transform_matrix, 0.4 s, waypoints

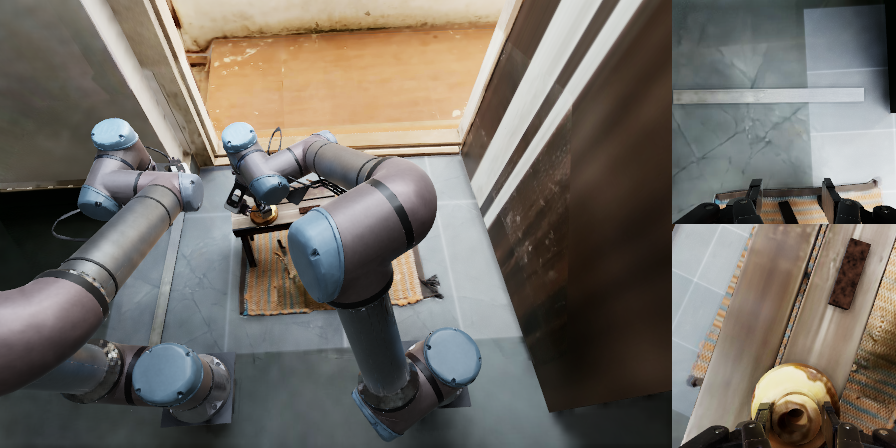R 465 135 56, 0 0 -100, -91 -42 0, 44. L 418 366 133, 0 0 -100, 100 -7 0, 52. Camera -153 -41 1055, 49 -3 -87, -6 -100 0
right matrix: 0.420 -0.908 -0.001 0.465 -0.908 -0.420 -0.004 0.135 0.004 0.002 -1.000 0.056; gripper: 0.044
left matrix: 0.071 0.998 0.001 0.418 0.998 -0.071 -0.001 0.366 -0.001 0.001 -1.000 0.133; gripper: 0.052

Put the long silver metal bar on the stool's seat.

right matrix: 0.369 -0.918 -0.148 0.467 -0.928 -0.373 0.002 0.124 -0.057 0.137 -0.989 0.104; gripper: 0.058
left matrix: -0.524 0.852 0.001 0.401 0.852 0.524 0.000 0.414 -0.001 0.001 -1.000 0.040; gripper: 0.059
